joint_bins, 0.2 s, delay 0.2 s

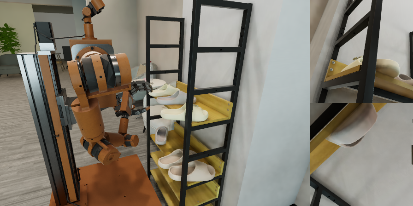R joints 96 -110 -119 -43 -29 -81 -73, 318 82 853, 90 -40 -18, -10 22 -97, 80, tips -132 -42 140, -183 -133 131, -160 -163 128, -134 -188 115. L joints -91 -37 -42 63 15 109 -111, 274 352 757, 99 5 16, -13 -35 93, 90, tips -133 48 137, -182 150 125, -158 180 123, -129 202 112. Camera -31 -916 1230, 35 87 -34, 93 -37 0

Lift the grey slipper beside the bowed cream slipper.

140 133 132 129 130 130 140 175 128 128 128 128 128 128 128 128 128 128 128 128 128 128 128 128 128 128 128 189 128 128 128 128 128 128 128 128 128 128 128 128
